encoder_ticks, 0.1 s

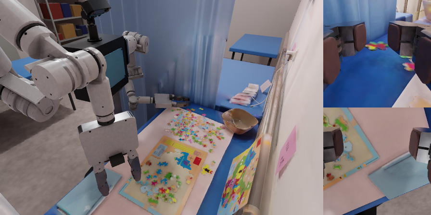R joints 68 70 83 98 -18 56 37, 368 -448 225, 2 -2 -100, -69 -73 0, 101. L joints 100 67 142 90 -97 77 -114, 424 458 46, 89 44 -10, 44 -90 -2, 39. Camera 635 -750 812, -29 77 -56, 94 35 0
2817,2850,2987,3164,1839,2687,2468,101,3181,2814,3661,3070,948,2920,751,39

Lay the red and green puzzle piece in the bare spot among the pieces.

2821,2849,2985,3171,1837,2683,2469,101,3173,2825,3661,3069,949,2913,763,39
